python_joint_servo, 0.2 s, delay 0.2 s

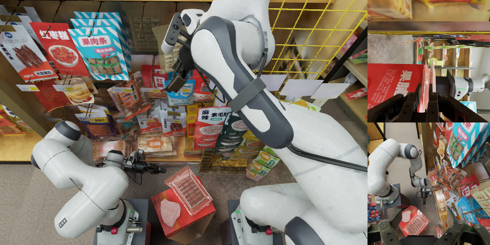R joints 5 -33 21 -112 35 99 -53, 319 55 1154, 10 49 -86, 98 -20 0, 88. L joints -130 -89 159 -110 -32 117 80, 276 126 398, -16 -99 0, 2 0 100, 18. Camera -152 18 1682, 51 -1 -86, 0 -100 1
right.servo_j([0.090, -0.569, 0.371, -1.957, 0.610, 1.729, -0.929])
right.gripper.move(0.088)
left.servo_j([-2.278, -1.549, 2.768, -1.918, -0.565, 2.037, 1.399])
left.gripper.move(0.018)

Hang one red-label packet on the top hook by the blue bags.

left.servo_j([-2.199, -1.510, 2.773, -2.002, -0.517, 2.063, 1.422])
